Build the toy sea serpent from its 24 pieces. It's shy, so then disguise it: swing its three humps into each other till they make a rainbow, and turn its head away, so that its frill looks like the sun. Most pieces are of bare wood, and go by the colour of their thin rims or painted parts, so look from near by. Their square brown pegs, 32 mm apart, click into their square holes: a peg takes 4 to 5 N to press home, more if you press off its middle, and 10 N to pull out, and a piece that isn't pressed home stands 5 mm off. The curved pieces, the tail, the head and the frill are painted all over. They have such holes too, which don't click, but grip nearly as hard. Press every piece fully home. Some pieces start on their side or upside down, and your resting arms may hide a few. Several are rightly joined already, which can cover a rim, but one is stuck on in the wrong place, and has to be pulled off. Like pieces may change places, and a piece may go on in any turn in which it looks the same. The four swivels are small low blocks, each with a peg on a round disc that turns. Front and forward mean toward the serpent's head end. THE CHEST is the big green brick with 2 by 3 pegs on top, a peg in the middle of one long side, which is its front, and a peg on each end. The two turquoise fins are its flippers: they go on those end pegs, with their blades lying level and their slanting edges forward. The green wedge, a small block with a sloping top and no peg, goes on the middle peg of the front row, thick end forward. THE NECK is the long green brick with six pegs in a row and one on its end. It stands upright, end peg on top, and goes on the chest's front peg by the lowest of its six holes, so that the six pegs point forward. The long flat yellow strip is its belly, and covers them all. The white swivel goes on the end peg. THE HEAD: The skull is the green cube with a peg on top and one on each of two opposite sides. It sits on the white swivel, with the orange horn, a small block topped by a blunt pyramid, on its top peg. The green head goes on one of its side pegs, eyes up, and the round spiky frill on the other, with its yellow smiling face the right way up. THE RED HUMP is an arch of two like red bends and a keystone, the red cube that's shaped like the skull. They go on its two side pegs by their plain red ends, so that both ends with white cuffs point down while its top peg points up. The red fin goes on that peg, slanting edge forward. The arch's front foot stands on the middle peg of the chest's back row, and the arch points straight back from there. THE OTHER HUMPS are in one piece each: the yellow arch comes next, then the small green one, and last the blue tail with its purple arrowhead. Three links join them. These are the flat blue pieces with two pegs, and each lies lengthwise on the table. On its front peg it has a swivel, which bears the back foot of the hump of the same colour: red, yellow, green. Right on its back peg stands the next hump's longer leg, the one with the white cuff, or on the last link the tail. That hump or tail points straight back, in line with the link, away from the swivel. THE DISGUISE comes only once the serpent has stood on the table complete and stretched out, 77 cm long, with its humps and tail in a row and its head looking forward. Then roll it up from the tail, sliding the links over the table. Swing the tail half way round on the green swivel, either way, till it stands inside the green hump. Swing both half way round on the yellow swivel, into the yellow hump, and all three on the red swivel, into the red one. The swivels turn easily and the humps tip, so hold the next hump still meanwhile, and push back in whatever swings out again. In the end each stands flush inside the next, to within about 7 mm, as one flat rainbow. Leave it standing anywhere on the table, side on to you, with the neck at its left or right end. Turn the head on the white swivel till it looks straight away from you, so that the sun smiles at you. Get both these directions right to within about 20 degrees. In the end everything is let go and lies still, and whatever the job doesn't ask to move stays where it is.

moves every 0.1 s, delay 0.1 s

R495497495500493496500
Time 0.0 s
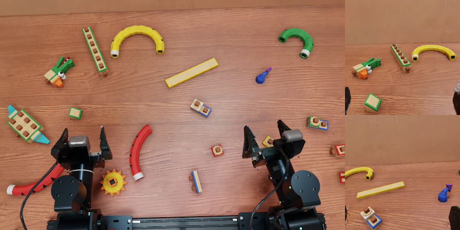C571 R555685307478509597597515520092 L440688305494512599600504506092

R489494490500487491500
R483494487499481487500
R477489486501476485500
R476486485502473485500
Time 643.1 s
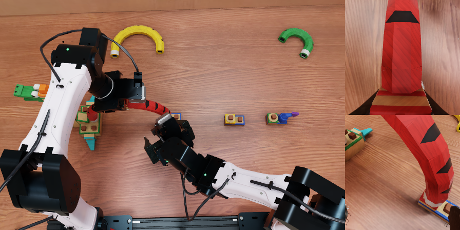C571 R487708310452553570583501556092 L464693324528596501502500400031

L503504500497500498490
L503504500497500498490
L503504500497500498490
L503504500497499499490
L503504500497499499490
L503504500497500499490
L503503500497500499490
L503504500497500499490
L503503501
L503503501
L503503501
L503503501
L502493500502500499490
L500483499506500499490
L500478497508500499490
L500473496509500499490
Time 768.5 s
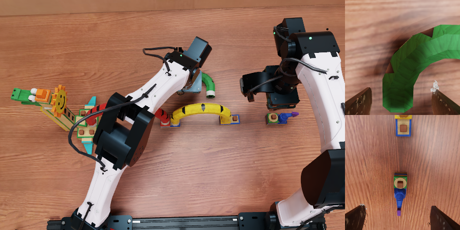C571 R563689325500600500496500600059 L507728353502597526600499497054

L495518494497501502500
L494515494497501502500
L494514494497501502500
L495509495498502502500
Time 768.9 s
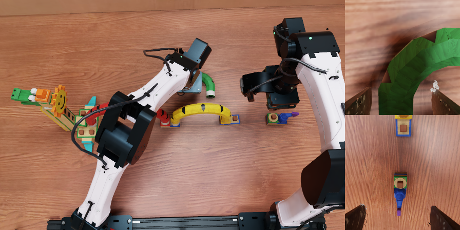C571 R563689325500600500496500600059 L507730354502596526600498497054

L497505495499502502500
L498504494
L497505494498502502500
L497505494498502502500
L497505494
L497505494
L497505494
L497505494
L497505494
L497505494
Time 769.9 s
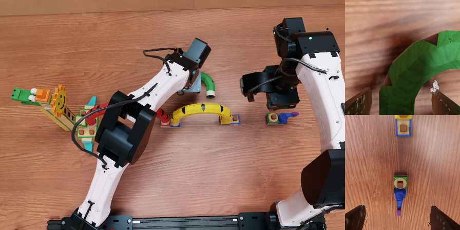C571 R563689325500600500496500600059 L507731355502596527600498497054

L497505494
L498503496
L499501497
hold
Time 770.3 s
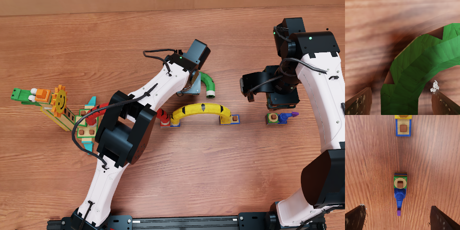C571 R563689325500600500496500600059 L506732354502597525600499496054

hold
L500500499500500500460
L500500499500500500460
L500499499500500500467
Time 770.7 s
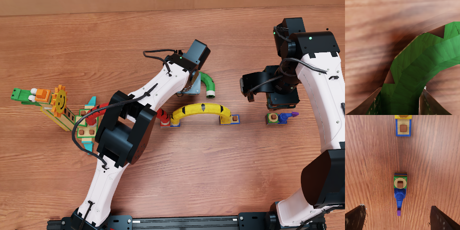C571 R563689325500600500496500600059 L506732354502597525600499496031

L500499499500500500472
L500499499500500500472
L500499499500500500472
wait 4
L502485502502500499490
L504470505504500498490
L504466506504500497490
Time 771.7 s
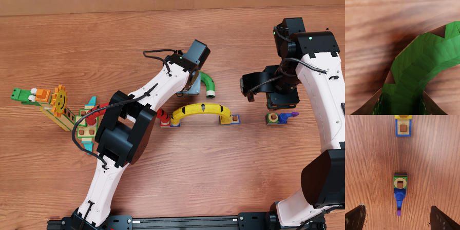C571 R563689325500600500496500600059 L506732353501597525600500496029

L507452511507500496490
L511439517510500494490
L513438520512500492490
L512429517513501492490
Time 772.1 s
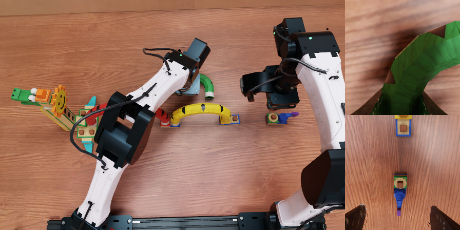C571 R563689325500600500496500600059 L505728352500597522600501496029

L508427510512502494490
L506424507512503494490
L507435509511503494490
L506434506512504494490
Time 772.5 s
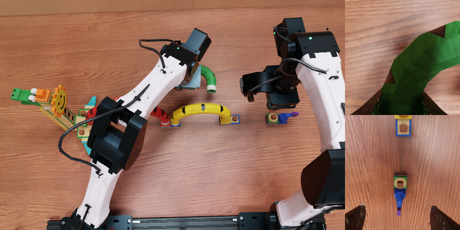C571 R563689325500600500496500600059 L505715352502596526600499494029

L504434502512506495490
L502429498512507495490
L503438500511505495490
R495489499502503503496 L503444499511506496490
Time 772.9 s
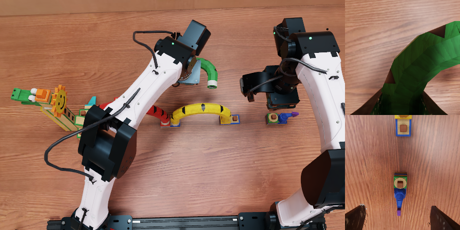C571 R563689325500600500496500600059 L504703351505595531599498490029

R490479498504505506500 L502448497510506496490
R485469498507508508500 L500445494510507497490
R482466496508509509500 L499442492510507496490
R477471492504511512500 L497441487511510497490
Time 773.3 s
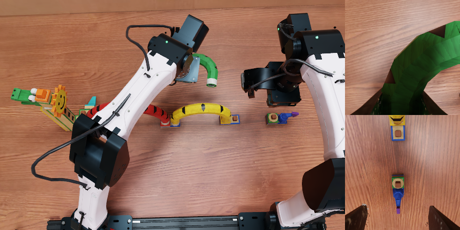C571 R561681325495600508504493600056 L503692348507593535599498484029

R473477489500512514500 L495441482511512497490
R473484489498511514500 L494448480510512498490
R471488488497512515500 L494449479511513498490
R470490485496512515500 L494451478512515497490
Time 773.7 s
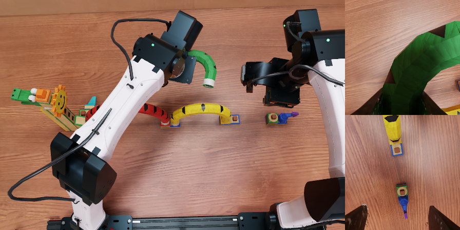C571 R556675323485598510515492599056 L500680344511590541597499475029

R471491484496511514500 L495455480512514497490
R468494480492512516500 L496453478515517496490
R466499477488514518500 L495454477517519495490
R462500475485515520500 L494457472517521496490
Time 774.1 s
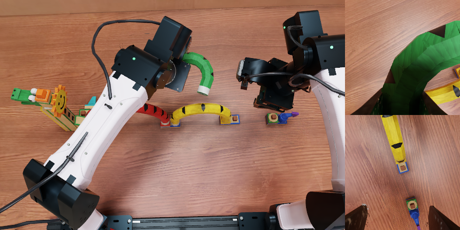C571 R548670319471595512530497595056 L497669335520585549591502459029

R460499474483516520500 L493458471518522496490
R460497475482516520500 L492461472518523496490
R460496475481516520500 L491465472518523497490
R466498477481513517500 L494472477516520497490
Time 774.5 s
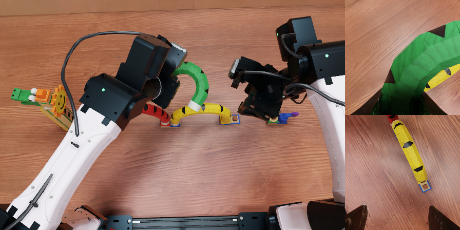C571 R538667313455589507544515589056 L493661326533576556581507442029

R471499481482511514500 L497478480513517497490
R475501483483509512500 L499482484511515497490
R477502483483508511500 L499484485511514497490
R473503481481508513500 L497488481514516496490
